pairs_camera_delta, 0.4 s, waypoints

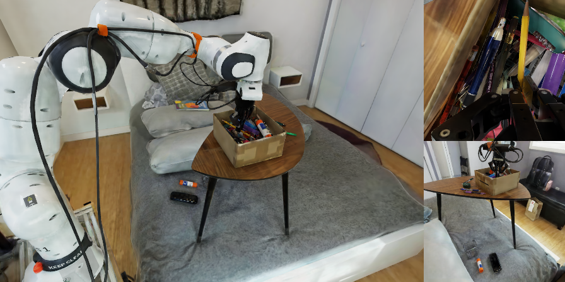R 108 -51 881, -8 76 64, 66 -44 61, 6. Camera 552, -1 -81 -58

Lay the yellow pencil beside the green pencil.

position x=+25 y=-47 z=-38 rotation rx=-3.6 ry=+5.4 rz=-3.0 grip=-6
